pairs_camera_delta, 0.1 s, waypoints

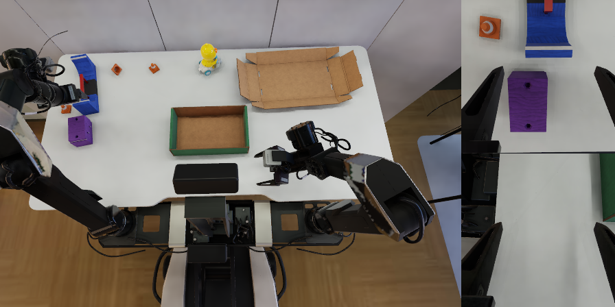R 90 50 783, -77 22 60, -3 -95 31, 84. L -496 -167 788, -9 -10 99, 98 -21 7, 83. Camera 820, 0 -31 -95

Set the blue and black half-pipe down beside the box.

R: position x=+0 y=+0 z=+0 rotation rx=-0.3 ry=+0.3 rz=-0.1 grip=-1 | L: position x=+1 y=+0 z=+32 rotation rx=-2.6 ry=+0.5 rz=-0.2 grip=+1
